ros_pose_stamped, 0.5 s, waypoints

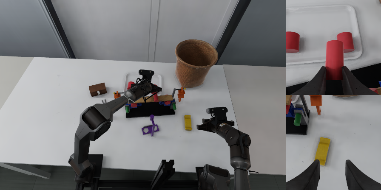R 230 -283 197, 65 12 -75, 18 -98 1, 36. L 436 21 163, 61 -7 -79, -10 -99 0, 23. Camera -141 24 937, 56 2 -83, 6 -100 2
right_pose: {position: {x: 0.2296, y: -0.2826, z: 0.1968}, orientation: {x: -0.930, y: -0.088, z: -0.355, w: 0.029}}
right_gripper: {position: 0.0356}
left_pose: {position: {x: 0.4357, y: 0.0206, z: 0.1626}, orientation: {x: 0.944, y: -0.047, z: 0.326, w: 0.019}}
left_gripper: {position: 0.0230}

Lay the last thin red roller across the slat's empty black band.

right_pose: {position: {x: 0.2276, y: -0.2780, z: 0.1968}, orientation: {x: -0.930, y: -0.090, z: -0.353, w: 0.036}}
right_gripper: {position: 0.0362}
left_pose: {position: {x: 0.3842, y: 0.0273, z: 0.1673}, orientation: {x: 0.941, y: 0.039, z: 0.335, w: -0.014}}
left_gripper: {position: 0.0000}
